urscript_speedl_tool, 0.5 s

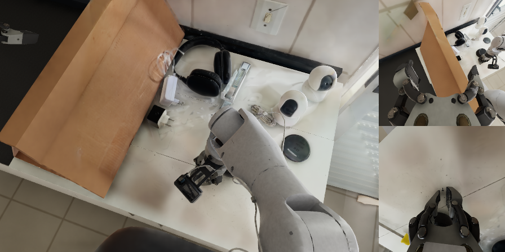R 33 893 220, -27 93 -25, -67 0 74, 13. L -322 472 430, 59 56 58, 71 -1 -71, 121. Camera 904, 0 92 40, 100 0 0

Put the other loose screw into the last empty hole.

speedl(in_tool([0.000, 0.003, -0.002, -0.01, 0.01, -0.01]), a=5) # right
rq_move(255) # right
speedl(in_tool([0.000, 0.000, 0.000, 0.00, 0.00, 0.00]), a=5) # left
rq_move(0) # left
